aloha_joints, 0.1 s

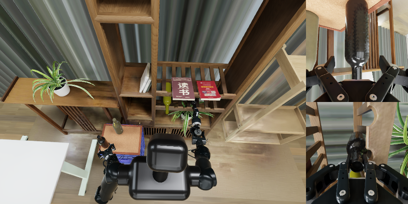R joints 38 -3 69 17 32 23 -4, 606 -315 -356, 99 -2 -12, -12 1 -99, 31. L joints 23 7 -79 -78 -130 -26 12, 269 463 -487, 69 52 -50, -61 80 0, 86. Camera -111 30 897, 52 2 -85, 5 -100 0
[0.395, 0.121, -1.379, -1.356, -2.277, -0.456, 0.205, 0.99, 0.665, -0.045, 1.203, 0.290, 0.561, 0.405, -0.062, 0.35]

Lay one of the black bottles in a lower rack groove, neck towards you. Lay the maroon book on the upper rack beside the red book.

[0.300, 0.124, -1.394, -1.219, -2.294, -0.404, 0.221, 1.00, 0.673, -0.044, 1.202, 0.285, 0.560, 0.376, -0.054, 0.70]
